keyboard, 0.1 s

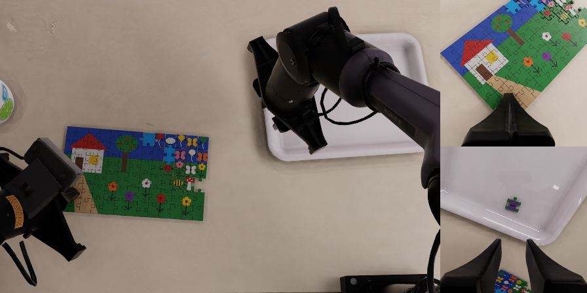R 152 775 275, -1 100 1, 48 1 -88, 29. L -129 821 159, 41 85 33, 66 -3 -75, 0. Camera 836, 9 96 28, 100 -9 0

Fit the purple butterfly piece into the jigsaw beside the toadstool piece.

R> d4 w3 e1 x1
